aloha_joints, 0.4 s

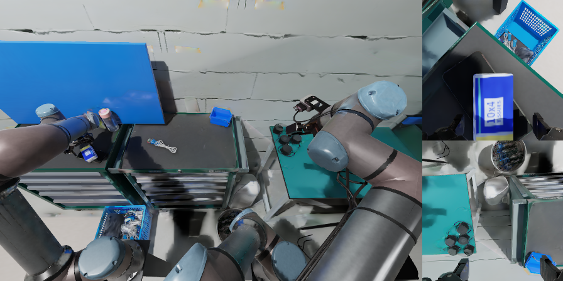R joints 45 -126 111 -95 -71 -42, 373 -361 426, 48 0 -88, -1 100 -1, 88. L joints 116 -59 94 -124 -90 -17, 518 698 50, 0 -1 -100, -68 73 0, 88. Camera -53 -34 904, 62 0 -78, 3 -100 2
[2.022, -1.027, 1.635, -2.164, -1.572, -0.289, 1.00, 0.787, -2.207, 1.937, -1.657, -1.234, -0.727, 1.00]

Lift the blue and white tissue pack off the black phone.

[2.010, -1.037, 1.662, -2.185, -1.565, -0.300, 0.87, 0.787, -2.207, 1.937, -1.657, -1.234, -0.727, 1.00]
